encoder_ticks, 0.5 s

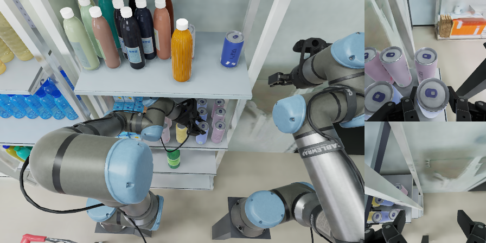R joints -74 -54 -111 -78 84 16, 373 -341 426, 49 1 -87, -2 -100 -2, 88. L joints -96 -91 -136 -37 45 81, 362 -83 135, -1 -73 -68, -100 1 0, 54. Camera -139 4 983, 53 1 -85, 3 -100 1
1208,1433,783,1166,3003,2230,88,960,1010,506,1628,2555,2974,54

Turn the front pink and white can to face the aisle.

1208,1433,783,1166,3003,2230,88,988,1025,465,1722,2452,2900,70
